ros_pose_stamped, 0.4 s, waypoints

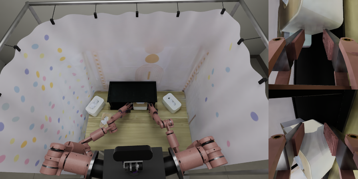R 508 -155 67, 78 19 -60, -62 4 -79, 33. L 521 10 57, 65 -53 -54, -62 4 -78, 31. Camera -85 -11 1402, 50 -1 -86, -4 -100 -1
right_pose: {position: {x: 0.5085, y: -0.1550, z: 0.0672}, orientation: {x: -0.649, y: 0.615, z: -0.243, w: 0.376}}
right_gripper: {position: 0.0332}
left_pose: {position: {x: 0.5212, y: 0.0099, z: 0.0566}, orientation: {x: -0.517, y: 0.710, z: -0.462, w: 0.120}}
left_gripper: {position: 0.0314}

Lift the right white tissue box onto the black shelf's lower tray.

right_pose: {position: {x: 0.5262, y: -0.1556, z: 0.0586}, orientation: {x: -0.651, y: 0.610, z: -0.241, w: 0.381}}
right_gripper: {position: 0.0315}
left_pose: {position: {x: 0.5375, y: 0.0066, z: 0.0492}, orientation: {x: -0.516, y: 0.710, z: -0.463, w: 0.121}}
left_gripper: {position: 0.0306}
